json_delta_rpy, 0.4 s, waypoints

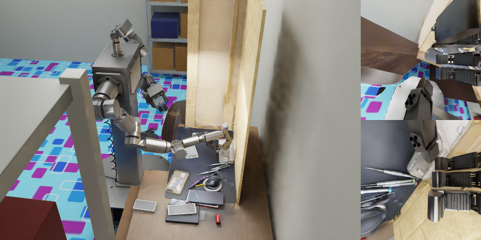R 585 -103 56, 41 -22 -88, -90 4 -43, 0, tips -61 -84 119, -58 -90 114, -31 -92 92, -6 -90 64. L 181 204 111, 22 -2 -98, 71 -68 17, 21, tips -57 92 118, -57 116 114, -34 142 123, -11 105 31. Camera 494 -1623 1291, -8 82 -56, 99 10 0

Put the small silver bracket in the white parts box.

{"right": {"position": {"x": 5.3, "y": 0.9, "z": -1.4}, "rotation": {"roll": 0.5, "pitch": 0.0, "yaw": -0.1}, "thumb": {"thumb_x": 0.0, "thumb_y": 0.3, "thumb_z": 0.5}, "index": {"index_x": 0.0, "index_y": 0.1, "index_z": -0.1}, "middle": {"middle_x": 0.0, "middle_y": 0.4, "middle_z": -0.8}, "ring": {"ring_x": 0.0, "ring_y": 0.0, "ring_z": 0.1}}, "left": {"position": {"x": 0.0, "y": 0.0, "z": -0.1}, "thumb": {"thumb_x": 0.0, "thumb_y": 0.5, "thumb_z": -0.6}, "index": {"index_x": 0.0, "index_y": -0.1, "index_z": -0.1}, "middle": {"middle_x": 0.3, "middle_y": -0.7, "middle_z": -0.3}, "ring": {"ring_x": 0.0, "ring_y": 0.0, "ring_z": -0.2}}}
